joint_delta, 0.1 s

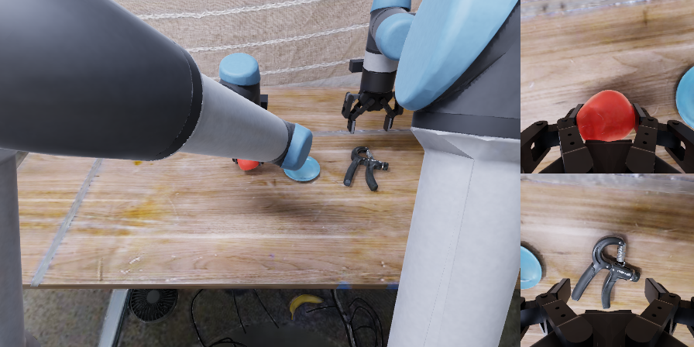R joints -189 -55 78 -101 -93 -14, 660 -235 107, -21 -2 -98, 9 -100 0, 85. L joints -209 -61 105 -143 -86 -22, 619 76 46, 17 -2 -98, -12 -99 -1, 53. Camera 14 40 632, 69 1 -73, 0 -100 -1

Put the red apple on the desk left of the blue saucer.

R500500500500500500501 L505514506482499504461
